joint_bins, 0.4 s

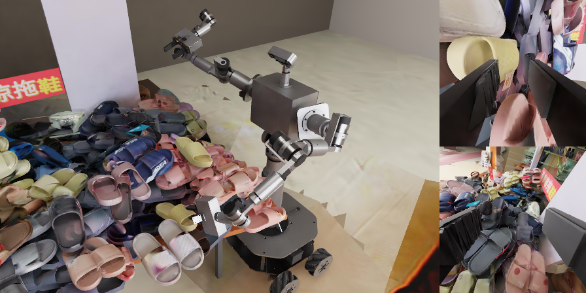R joints 158 0 -45 -113 97 135 30, 286 -523 592, 93 2 -37, 10 -97 22, 72. L joints -23 60 -109 58 -62 58 30, 609 216 202, 21 -86 -46, 2 -47 88, 33. Camera 1066 1092 1197, -46 -68 -56, -83 56 0

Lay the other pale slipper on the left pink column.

128 128 128 128 128 128 128 255 133 133 126 124 127 125 127 112
